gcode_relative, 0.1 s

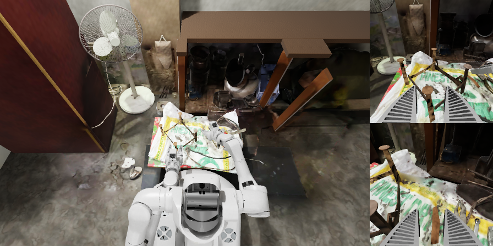R 605 -70 93, 68 31 -67, 41 -91 0, 49. L 405 138 193, 89 0 -46, 0 -100 0, 56. Camera -186 40 1323, 57 3 -82, 3 -100 -2

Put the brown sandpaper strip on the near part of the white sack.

T1 G91 G1 X-0.9 Y0.4 Z-1.8 A0.1 B0.2 C0.0 S48.5
T2 G91 G1 X0.0 Y0.0 Z0.0 A0.0 B0.0 C0.0 S56.1
